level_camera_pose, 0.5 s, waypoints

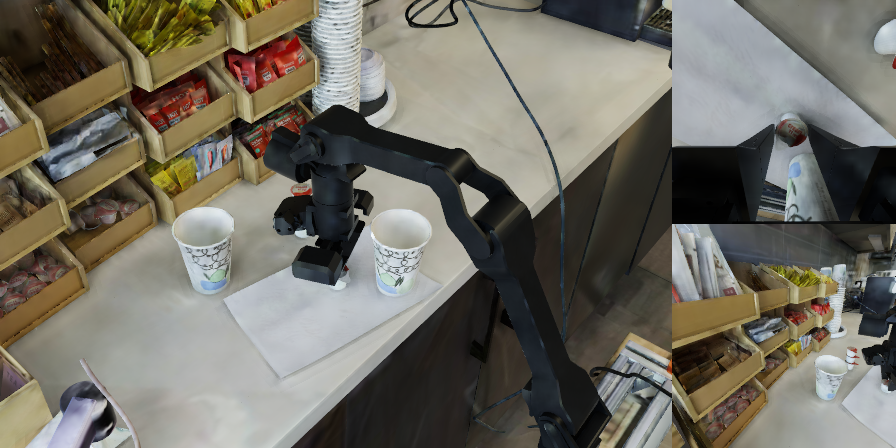R 2 836 838, 3 100 -3, 33 2 94, 38. Camera 868, 0 66 75, 100 0 0
R500709460503600497533502594038

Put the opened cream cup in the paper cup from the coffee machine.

R500709460503600497533502594033
